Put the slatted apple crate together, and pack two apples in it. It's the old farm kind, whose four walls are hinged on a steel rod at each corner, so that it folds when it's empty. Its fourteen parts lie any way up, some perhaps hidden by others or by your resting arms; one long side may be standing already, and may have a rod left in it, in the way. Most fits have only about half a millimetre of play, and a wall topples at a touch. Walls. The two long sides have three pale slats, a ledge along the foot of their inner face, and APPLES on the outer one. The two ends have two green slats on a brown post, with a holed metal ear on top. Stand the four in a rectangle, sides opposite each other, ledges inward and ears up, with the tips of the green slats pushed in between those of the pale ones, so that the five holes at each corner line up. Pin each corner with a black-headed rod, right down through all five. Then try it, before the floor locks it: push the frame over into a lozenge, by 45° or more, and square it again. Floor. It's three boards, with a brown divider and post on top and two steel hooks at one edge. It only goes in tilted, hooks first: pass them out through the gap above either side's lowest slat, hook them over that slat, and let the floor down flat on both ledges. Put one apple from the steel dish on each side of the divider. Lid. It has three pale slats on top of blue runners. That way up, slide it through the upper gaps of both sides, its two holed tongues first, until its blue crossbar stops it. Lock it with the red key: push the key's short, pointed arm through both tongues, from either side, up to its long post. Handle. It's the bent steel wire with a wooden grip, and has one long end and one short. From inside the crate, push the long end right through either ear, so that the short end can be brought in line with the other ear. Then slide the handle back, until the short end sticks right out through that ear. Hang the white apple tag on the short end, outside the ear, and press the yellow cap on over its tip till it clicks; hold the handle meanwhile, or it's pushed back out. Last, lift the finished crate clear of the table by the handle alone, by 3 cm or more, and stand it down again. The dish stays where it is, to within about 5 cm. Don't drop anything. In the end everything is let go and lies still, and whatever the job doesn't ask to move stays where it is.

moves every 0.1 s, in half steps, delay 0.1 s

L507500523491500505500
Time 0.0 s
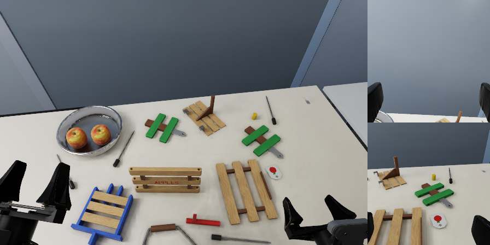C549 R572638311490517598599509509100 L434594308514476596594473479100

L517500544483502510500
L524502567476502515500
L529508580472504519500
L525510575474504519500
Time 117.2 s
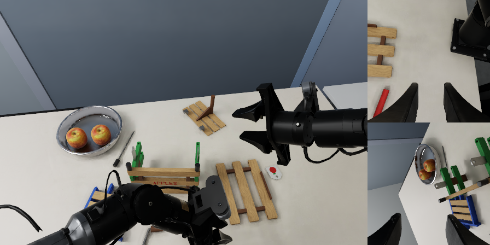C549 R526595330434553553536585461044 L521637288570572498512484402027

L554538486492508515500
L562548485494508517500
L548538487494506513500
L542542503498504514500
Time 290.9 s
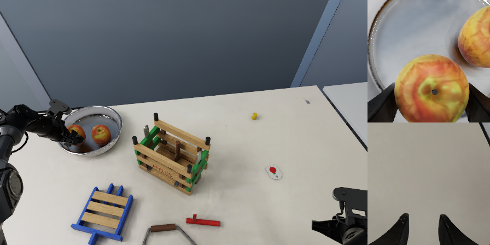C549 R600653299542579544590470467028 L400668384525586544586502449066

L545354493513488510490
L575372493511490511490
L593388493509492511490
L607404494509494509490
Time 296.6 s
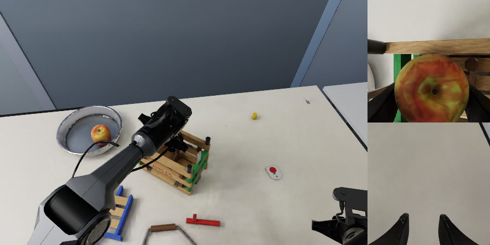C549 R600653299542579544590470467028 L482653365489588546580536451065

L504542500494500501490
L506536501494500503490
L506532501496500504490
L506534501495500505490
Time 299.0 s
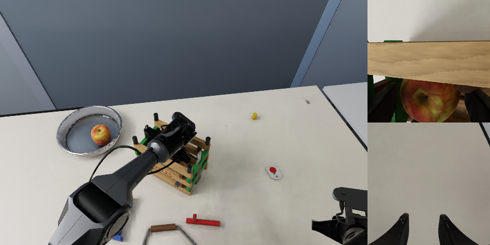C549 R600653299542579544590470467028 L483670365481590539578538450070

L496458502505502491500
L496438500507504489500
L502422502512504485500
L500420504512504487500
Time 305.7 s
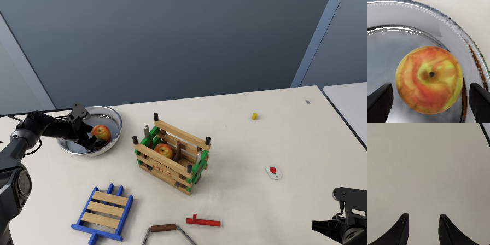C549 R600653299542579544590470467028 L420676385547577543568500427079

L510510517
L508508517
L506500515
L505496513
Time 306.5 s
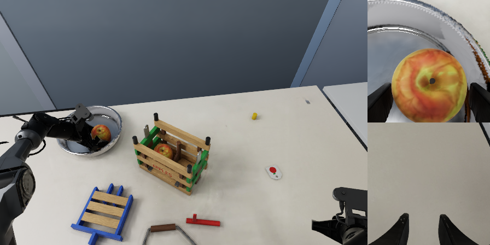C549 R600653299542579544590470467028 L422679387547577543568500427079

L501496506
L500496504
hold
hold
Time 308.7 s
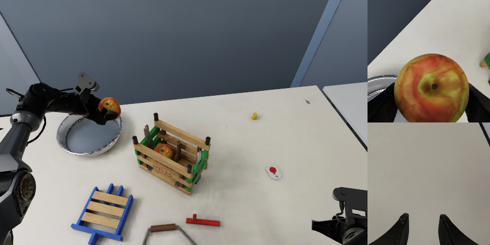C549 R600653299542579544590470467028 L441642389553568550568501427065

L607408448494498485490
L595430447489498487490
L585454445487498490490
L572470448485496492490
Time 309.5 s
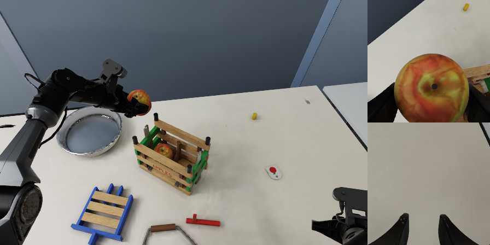C549 R600653299542579544590470467028 L468627376559567544569485430065

L547492463488494499490
L547498463486494500490
L549506459484492502490
L556510454480490502490
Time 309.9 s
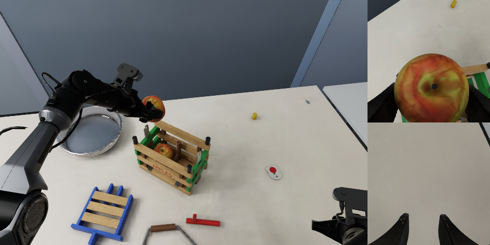C549 R600653299542579544590470467028 L477627370559570540571479432065

L540506464486494502490
L542512465485492504490
L545518461483492506490
L547522461481490508490
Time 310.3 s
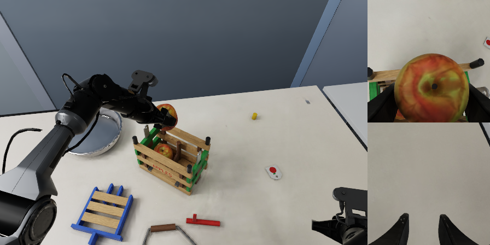C549 R600653299542579544590470467028 L486629364557574535573472438065

L540518466483492506490
L531520473485492508490
L525522479487492509490
L518524482489492511490
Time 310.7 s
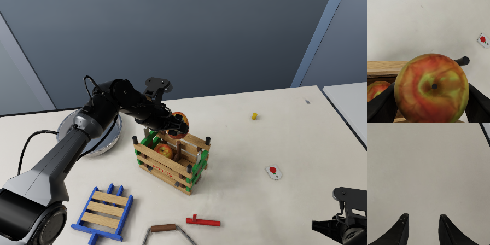C549 R600653299542579544590470467028 L495632359553579531577469445065

L516522486491494509490
L512518487491496509490
L507514491493496507490
L505512491493498507490
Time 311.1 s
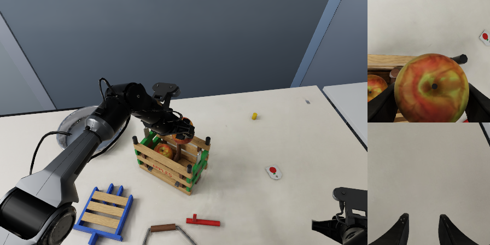C549 R600653299542579544590470467028 L498635357550582528580469449065

L507512491495498507490
L507512491495498507490
L503510492495498505490
L498506496
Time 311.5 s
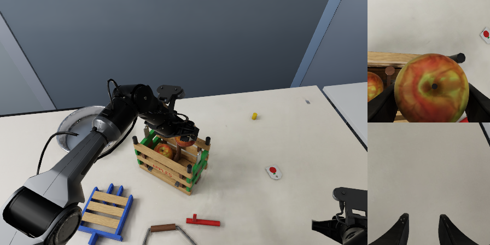C549 R600653299542579544590470467028 L500636355548583527581469451065

L494504497
L494502499
L494502499
L494502499
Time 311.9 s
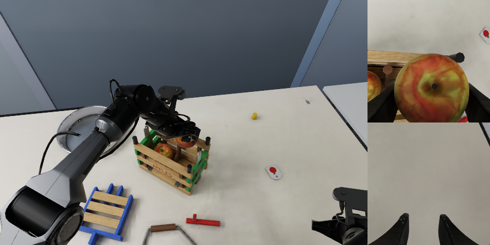C549 R600653299542579544590470467028 L500637355548584526581468451065

L494502497
L496502498
hold
hold
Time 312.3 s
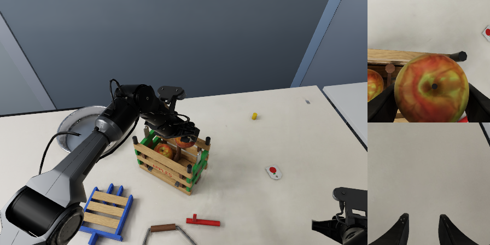C549 R600653299542579544590470467028 L500637355547584526582470451065

hold
L500518498498502504490
L498538498493504505490
L498554498491504507490
L498564500491504507490
L498566500489506505490
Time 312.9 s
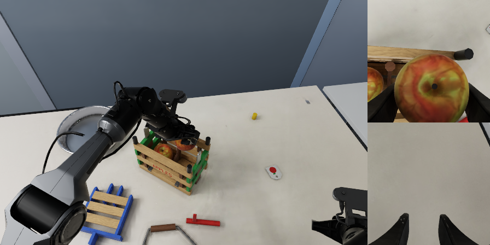C549 R600653299542579544590470467028 L500641355545586523582470452065

L500562502489506505490
L502560504490508503490
L504558500490508501490
L504550500492506499490
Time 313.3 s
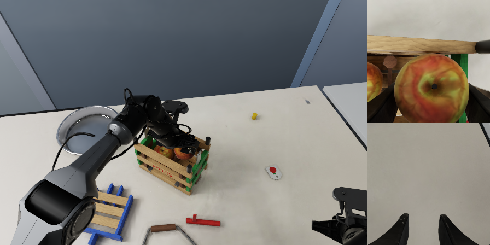C549 R600653299542579544590470467028 L499652354542589516582470450065

L502540502494504499490
L502534504
L500524504496500498490
L499522506496500498490
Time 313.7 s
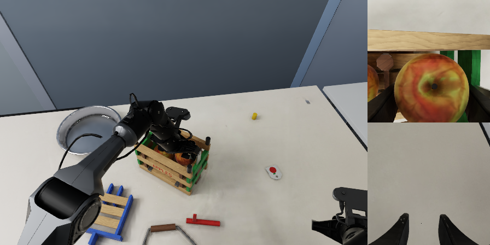C549 R600653299542579544590470467028 L500659353542590511580469449065

L499520506496500500490
L499520508
L499518508498500500490
L499516506498500500490
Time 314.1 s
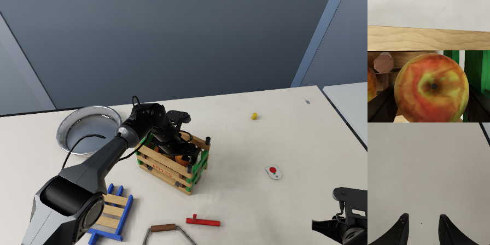C549 R600653299542579544590470467028 L500663353541591509581469450065

L499514506498502500490
L499508506
L499502506
L497500506
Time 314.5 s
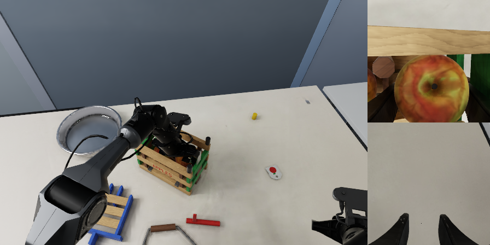C549 R600653299542579544590470467028 L500665354540591508581469450065

L497498506
L498498504
L498498504
L498500504
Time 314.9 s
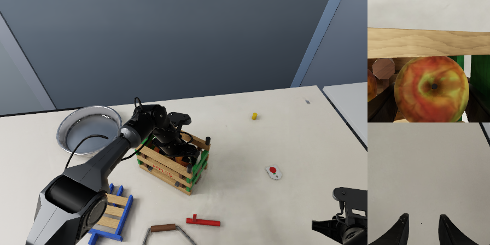C549 R600653299542579544590470467028 L500665354540591508580469449065

hold
hold
hold
hold
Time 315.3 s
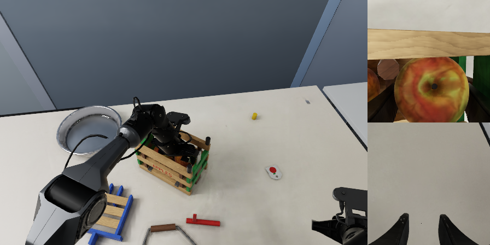C549 R600653299542579544590470467028 L499665354541591508580469449065

hold
hold
L498504502496500498490
L497510506493500495490
L495514507490500497490
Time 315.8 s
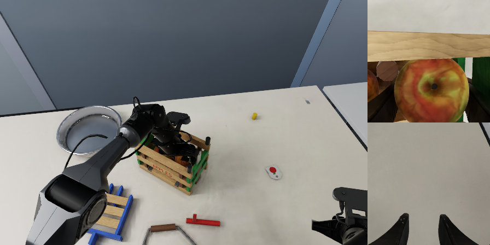C549 R600653299542579544590470467028 L500665354542591507580467450065

L493518507492498499490
L493520505496496504490
L493520505497492506490
L493514505499494506490
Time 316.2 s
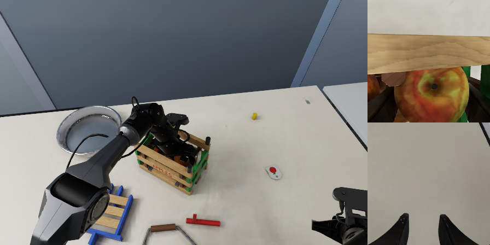C549 R600653299542579544590470467028 L499668355542591503580464451065

L493514505501492508490
L493516505501492510490
L493514505501492510490
L495510505501494506490
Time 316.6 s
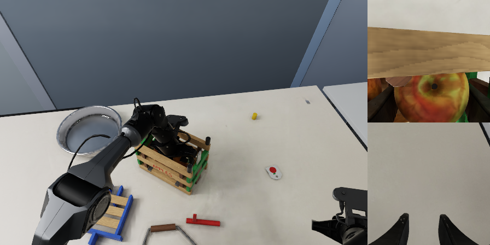C549 R600653299542579544590470467028 L498670355539592502582466454065

L497506506504496504490
L500502504
L498502504
L497502506
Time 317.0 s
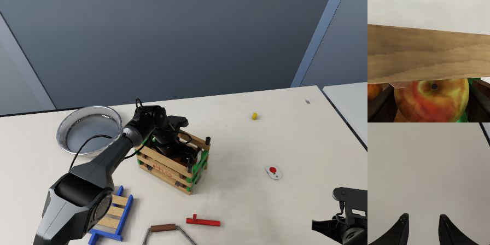C549 R600653299542579544590470467028 L498671355538593503583467455065

L497502506
hold
L500498504
L500496504
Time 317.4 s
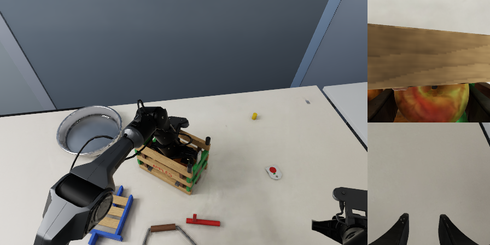C549 R600653299542579544590470467028 L498672355537593503584469456065

L498496502
L498496502
L500496502
L500496502
hold
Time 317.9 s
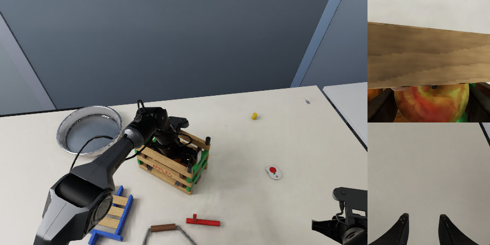C549 R600653299542579544590470467028 L498672355536593504584469456065

L500496502500502500514
L500496502500502500505
hold
L498502496
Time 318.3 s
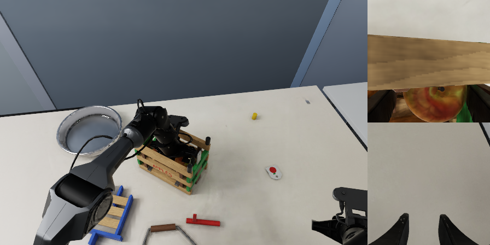C549 R600653299542579544590470467028 L498671356537593505584469455072

L499506494
L499506494
L501504494
L505494495497504494500
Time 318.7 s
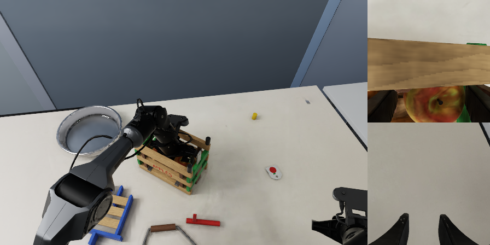C549 R600653299542579544590470467028 L498670356537593506584469455070

L509484495499510488500
L511474491505510489500
L514466487509508493500
L511454489513502495500
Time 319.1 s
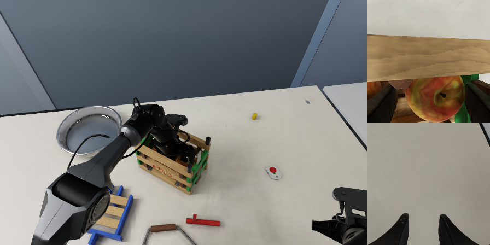C549 R600653299542579544590470467028 L498669355540592504581467452070

L510444499517498496500
L510434501517498494500
L508430499515498496500
L508430499515496496500
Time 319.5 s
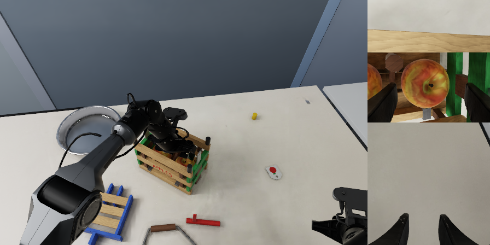C549 R600653299542579544590470467028 L498659355542590511581468450070

L506430497515492496500
L503430494515492496500
L497432494515492496500
L474444485512494499500
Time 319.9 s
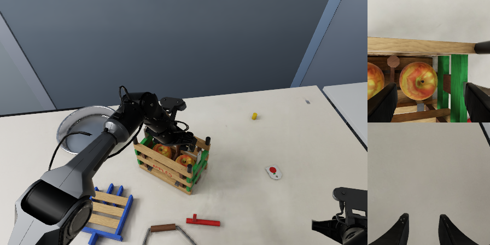C549 R600653299542579544590470467028 L498648355543588519582471451070

L453456474510492503500
L443466471508492503500
L433476468505492505487
L427486465505490507487
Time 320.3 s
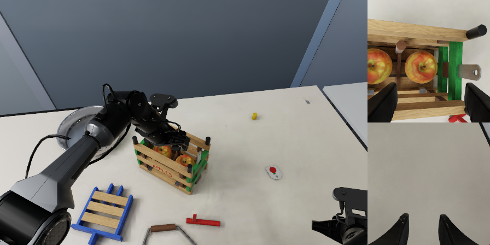C549 R600653299542579544590470467028 L491640350541588524584473452067

L424492461507490509493
L449496474507494507500
L451502472505494507485
L443510467505494509485
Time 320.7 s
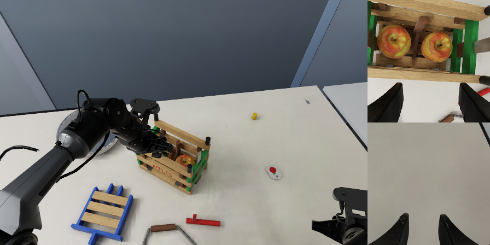C549 R600653299542579544590470467028 L480638344536589527587478456055

L432516458505492511492
L451512472505494507500
L453518470505494509484
L450524464503494508484
